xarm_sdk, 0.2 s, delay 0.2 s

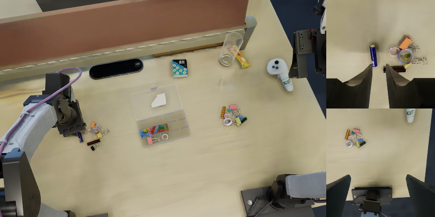R 272 -359 317, 44 -1 -90, -3 -100 0, 87. L 303 277 43, 20 1 -98, 19 -98 2, 21. Camera 3 43 868, 38 -6 -92, -16 -99 0
right.set_servo_cartesian([271.6, -359.2, 316.6, -179.7, -26.3, -1.8])
right.set_gripper_position(850)
left.set_servo_cartesian([302.8, 276.6, 43.0, 178.6, -11.5, 11.2])
left.set_gripper_position(202)

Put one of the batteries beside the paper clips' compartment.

right.set_servo_cartesian([271.8, -359.2, 316.7, -179.7, -26.4, -1.8])
left.set_servo_cartesian([302.1, 284.4, 41.9, 180.0, -12.2, 13.0])
left.set_gripper_position(199)
